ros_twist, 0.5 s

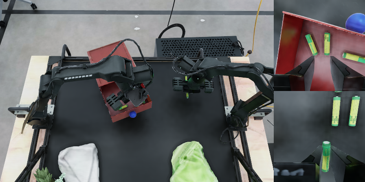R 144 -244 55, 0 12 -99, 0 -99 -12, 9. L 47 19 210, 0 -21 -98, -61 78 -17, 21. Camera -309 -5 1037, 42 1 -91, 1 -100 -1

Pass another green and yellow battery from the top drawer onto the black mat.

right_twist: {linear: {x: 0.004, y: -0.012, z: -0.029}, angular: {x: -0.10, y: 0.01, z: 0.00}}
right_gripper: {position: 0.000}
left_twist: {linear: {x: -0.001, y: 0.002, z: -0.005}, angular: {x: 0.07, y: 0.03, z: 0.02}}
left_gripper: {position: 0.021}
